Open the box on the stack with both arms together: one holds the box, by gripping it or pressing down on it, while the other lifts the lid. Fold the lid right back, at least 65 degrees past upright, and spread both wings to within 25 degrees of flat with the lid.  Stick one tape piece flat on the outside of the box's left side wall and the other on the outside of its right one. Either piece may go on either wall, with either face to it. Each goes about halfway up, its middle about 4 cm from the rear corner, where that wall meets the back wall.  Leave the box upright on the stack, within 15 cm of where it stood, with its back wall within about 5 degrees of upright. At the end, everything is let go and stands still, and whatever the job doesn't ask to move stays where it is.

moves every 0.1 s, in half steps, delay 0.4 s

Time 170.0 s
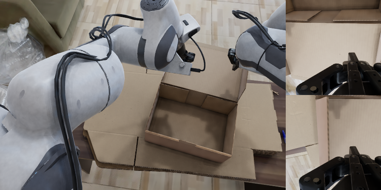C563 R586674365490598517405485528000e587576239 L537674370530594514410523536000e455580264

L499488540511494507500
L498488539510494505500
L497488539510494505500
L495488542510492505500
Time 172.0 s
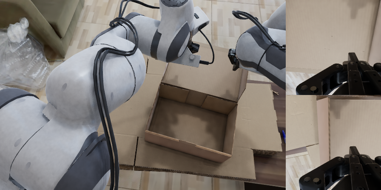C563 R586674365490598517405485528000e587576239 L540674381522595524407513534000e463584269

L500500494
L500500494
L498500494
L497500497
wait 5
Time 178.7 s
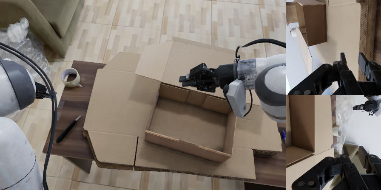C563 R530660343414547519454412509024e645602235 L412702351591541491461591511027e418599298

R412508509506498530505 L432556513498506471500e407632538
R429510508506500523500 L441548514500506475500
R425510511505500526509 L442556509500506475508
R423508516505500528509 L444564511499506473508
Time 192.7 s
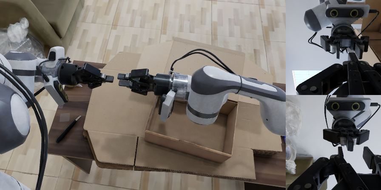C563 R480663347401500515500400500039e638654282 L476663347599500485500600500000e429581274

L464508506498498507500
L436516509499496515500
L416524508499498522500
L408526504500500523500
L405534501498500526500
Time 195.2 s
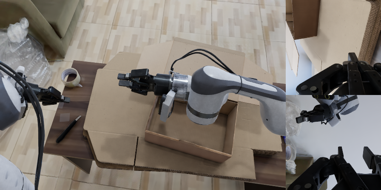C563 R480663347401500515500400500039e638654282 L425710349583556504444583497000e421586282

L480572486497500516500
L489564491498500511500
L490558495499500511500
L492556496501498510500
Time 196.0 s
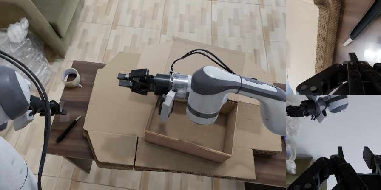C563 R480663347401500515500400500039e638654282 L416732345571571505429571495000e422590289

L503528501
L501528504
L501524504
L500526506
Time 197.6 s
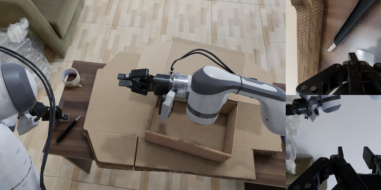C563 R480663347401500515500400500039e638654282 L416741344569572505428569494000e421595294

L499508498
L499508498
L499508498
L497508499498504501500
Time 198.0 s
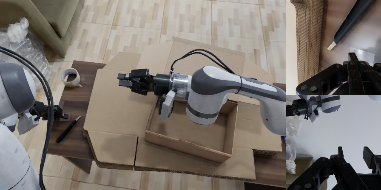C563 R480663347401500515500400500039e638654282 L416741345570572506429570494000e421595295

L493508498
L487508498498508501500
L482508498498512501500
L477508495498516501500
L471508491496518501500
L468508488496518501500
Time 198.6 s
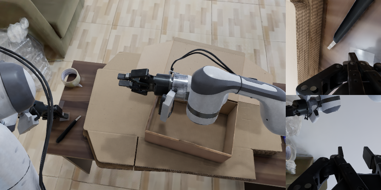C563 R480663347401500515500400500039e638654282 L415741346570572506429570495000e420596295

L466508486494518502500
L465510485494520502500
L465510485494520502500
L464510483494520502500
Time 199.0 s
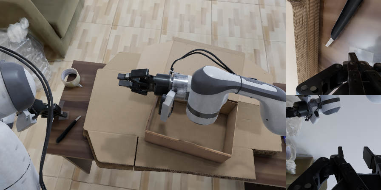C563 R480663347401500515500400500039e638654282 L413741347570572504428570499000e419597296

L464510483494518502500
L468510481494516502500
L466510480494516502500
L466510480492516503500
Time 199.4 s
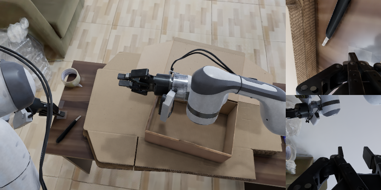C563 R480663347401500515500400500039e638654282 L410741348570572499429570504000e418599298

L468510479492514503500
L469510479492514503500
L471510478493512504500
L473510477493510504500
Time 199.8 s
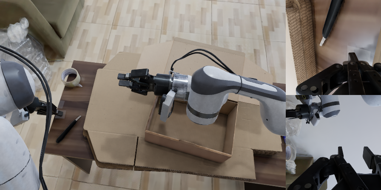C563 R480663347401500515500400500039e638654282 L408741348570571496429570508000e417600299

L475510477493508504500
L477510476493508504500
L479510476493508504500
L479510476493508504500
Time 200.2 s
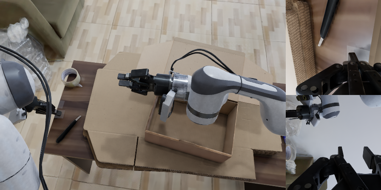C563 R480663347401500515500400500039e638654282 L407741349570571494430570510000e416601300

L480510477493508504500
L479510476493508504500
L480510477493508504500
L480510477493508504500
L480510477493506504500
L477510476495506504500
L474510475495506504500
L470510474493506504500
L465510472493506504500
L462510471493506504500
L462510471493508504500
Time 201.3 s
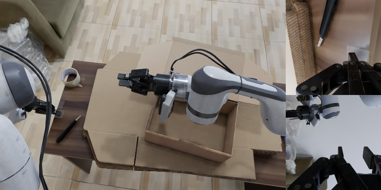C563 R480663347401500515500400500039e638654282 L406741349570571493430570511000e416602300

L467510471492508503500
L471510472492508503500
L476510472492508503500
L478510472493508504500
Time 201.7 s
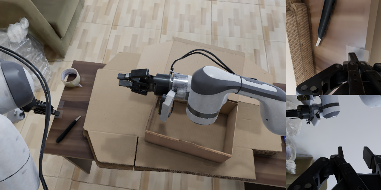C563 R480663347401500515500400500039e638654282 L404741348570571494430570511000e416602300

L478510472493508504500
L478510472493506504500
L478510474493506504500
L478510474493506504500
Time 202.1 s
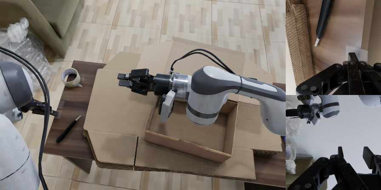C563 R480663347401500515500400500039e638654282 L403741348570571494430571511000e415603300

L480510473493506504500
L480510473493506504500
L480510473493506504500
L480510473493506504500
L481506477493506504500
L485504480493506504500
L490494489492506503500
L496486495492506501500
L493472498490506489500
L493456498487506475500
L477448495484506461514
L462446494484506453509
L447456493482506449513
L439466495484506446505
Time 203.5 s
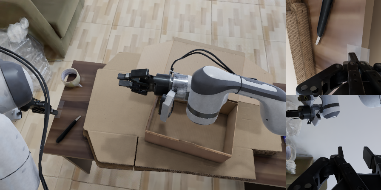C563 R480663347401500515500400500039e638654282 L404739350573568493433574512000e413605301

L435478497484508446513
L434488499483508444508
L437502502481510445512
L441512507483510444507
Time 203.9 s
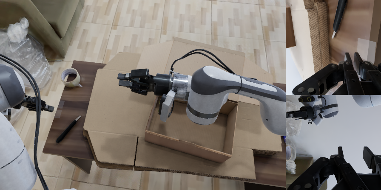C563 R480663347401500515500400500039e638654282 L399731351588547492454588509017e402614303

L452530508485508450515
L462542507485508456510
L482548502488510470507
L496550499490510482500
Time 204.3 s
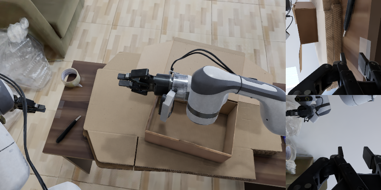C563 R480663347401500515500400500039e638654282 L391730351597520490480598506032e388635304

L514536497491512492500
L527518497493512498500
L534498495492510501500
L534488495492508503500
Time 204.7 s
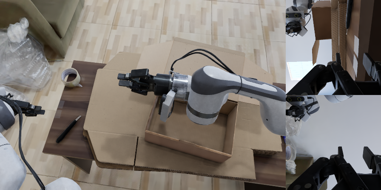C563 R480663347401500515500400500039e638654282 L388739351600501490499600503043e379657301

L529484492493508504500e511458513
L526484489493506504500e508450512
L523482486493504504500
L519482481493506504500
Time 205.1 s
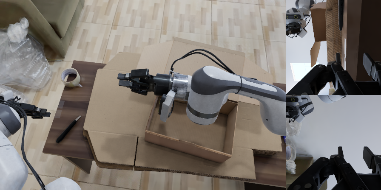C563 R480663347401500515500400500039e638654282 L393744351599498488502600503043e380664301

L520482478494506506500
L516482478494508506500
L518482477494508508500
L518484477494508508500
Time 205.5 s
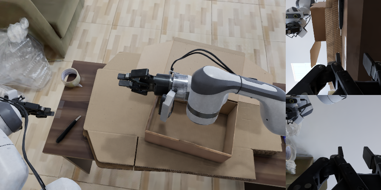C563 R480663347401500515500400500039e638654282 L396744353599497489503600503043e381662302

L516484478494508508500
L512484479494508506500
L507484478494508506500
L504486480494508506500
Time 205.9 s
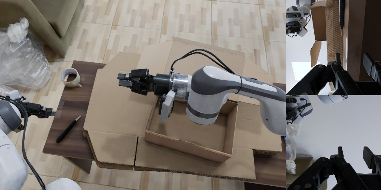C563 R480663347401500515500400500039e638654282 L398744352599497489503600503043e381660303

L502486480494508508500
L502486480494508508500
L501486485496508506500
L502488489496506506500
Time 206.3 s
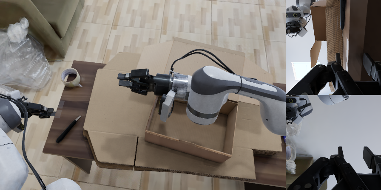C563 R480663347401500515500400500039e638654282 L399743352599497489503600502043e382658304

L502496493
L501502496
L499504496
L497506497
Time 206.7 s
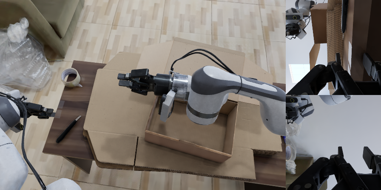C563 R480663347401500515500400500039e638654282 L399741350599499486501600501043e382655304

L497504499
L498504501
L499502503
L499502504
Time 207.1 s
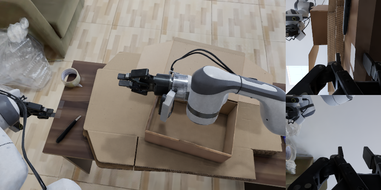C563 R480663347401500515500400500039e638654282 L400741349599500485500600500043e383653304

L499502504
L499502504
L499502504
L499502503
L497502503
L497502503
L497502503
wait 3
L500500500501500497460
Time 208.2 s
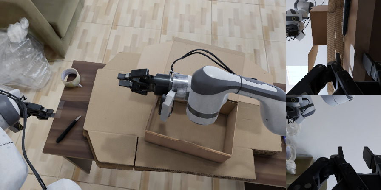C563 R480663347401500515500400500039e638654282 L400741349599501485499600500043e383653304

L501498502501498497460
L501496502501498497462
L501494502501498497471
L500494500501500497481
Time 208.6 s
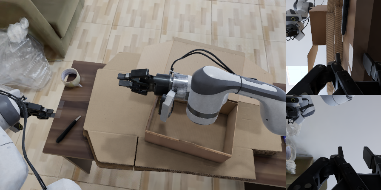C563 R480663347401500515500400500039e638654282 L400742349599501485499600500039e383654304

L500496500499500498490
L499496498
L499496498
hold
